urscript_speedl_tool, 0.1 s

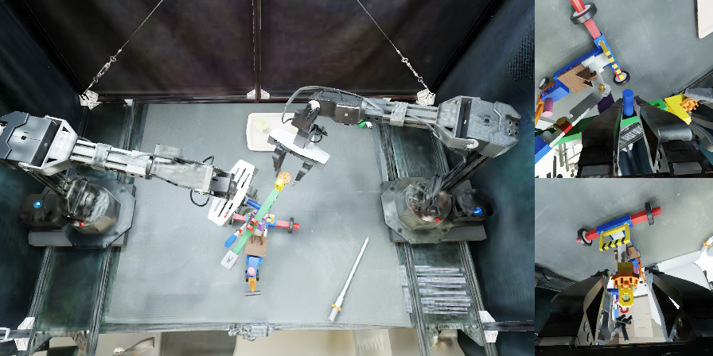R 58 779 353, -25 87 -42, 85 -1 -53, 39. L -24 784 287, 36 92 14, 47 -31 82, 12. Camera 974, 1 91 42, 100 -2 0

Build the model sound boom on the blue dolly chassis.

speedl(in_tool([-0.001, 0.000, -0.004, 0.00, 0.00, 0.00]), a=5) # right
rq_move(93) # right
speedl(in_tool([0.000, 0.000, 0.000, 0.00, 0.00, 0.00]), a=5) # left
rq_move(255) # left
